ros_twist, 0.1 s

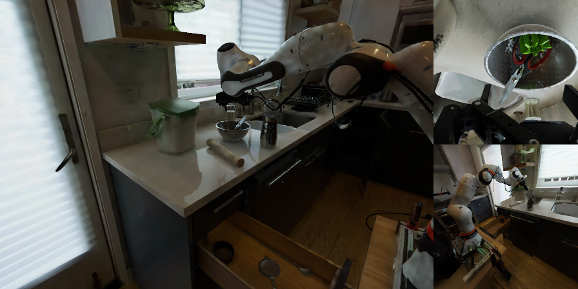R 809 -188 183, 23 -51 -83, 87 49 -6, 87. Camera 163 658 413, 63 -69 -36, -74 -67 0

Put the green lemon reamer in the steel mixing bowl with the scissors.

twist: {linear: {x: 0.000, y: 0.000, z: 0.000}, angular: {x: 0.00, y: 0.00, z: 0.00}}
gripper: {position: 0.087}
